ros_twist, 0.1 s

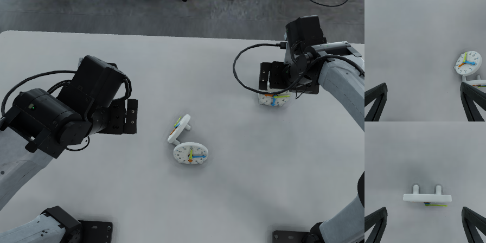R 404 -221 111, 31 1 -95, -3 -100 -2, 98. L 253 194 224, 46 1 -89, -1 -100 -2, 97. Camera 20 22 798, 36 2 -93, 5 -100 0

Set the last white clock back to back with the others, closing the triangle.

right_twist: {linear: {x: 0.003, y: -0.009, z: -0.077}, angular: {x: -0.01, y: 0.20, z: -0.10}}
right_gripper: {position: 0.098}
left_twist: {linear: {x: -0.004, y: -0.001, z: 0.001}, angular: {x: -0.01, y: 0.03, z: -0.02}}
left_gripper: {position: 0.098}
